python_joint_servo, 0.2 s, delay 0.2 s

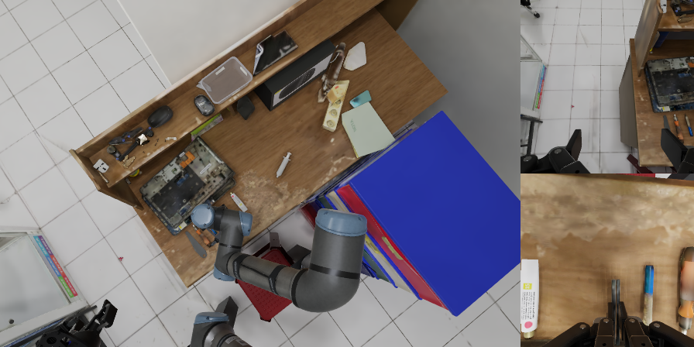R joints -47 -101 -126 -43 90 218, 420 -63 37, 0 0 -100, -9 100 0, 9. L joints -45 -53 -111 -86 69 41, 374 319 420, 48 -3 -88, -1 -100 3, 87. Camera 291 -187 1345, 13 -10 -99, -60 -80 0
right.servo_j([-0.819, -1.767, -2.194, -0.756, 1.567, 3.798])
right.gripper.move(0.009)
left.servo_j([-0.787, -0.927, -1.939, -1.501, 1.207, 0.714])
left.gripper.move(0.087)

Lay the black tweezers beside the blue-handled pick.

right.servo_j([-0.820, -1.808, -2.214, -0.694, 1.567, 3.799])
right.gripper.move(0.000)
